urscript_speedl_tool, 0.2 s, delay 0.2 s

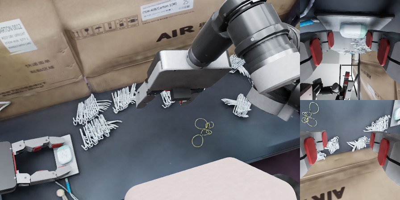R 32 665 289, -21 97 10, -97 -20 -12, 106. L -281 862 177, 82 50 28, -33 0 95, 79. Camera 897, 0 92 40, 100 0 0

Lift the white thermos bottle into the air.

speedl(in_tool([0.000, 0.000, 0.000, 0.00, 0.00, 0.00]), a=5) # right
rq_move(0) # right
speedl(in_tool([-0.072, 0.006, -0.074, -0.02, 0.00, 0.01]), a=5) # left
rq_move(0) # left
